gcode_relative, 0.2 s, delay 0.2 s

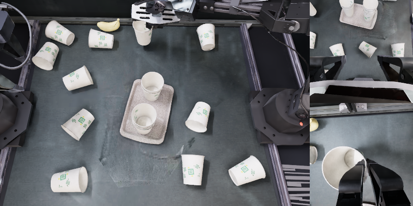R 308 -30 116, 41 8 -91, 1 -100 -9, 2. L 14 272 279, 0 -48 -88, -100 -2 1, 63. Camera -244 0 711, 40 -5 -92, -2 -100 5

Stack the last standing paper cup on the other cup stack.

T1 G91 G1 X-31.6 Y-2.4 Z21.7 A0.0 B0.0 C7.2 S0.0
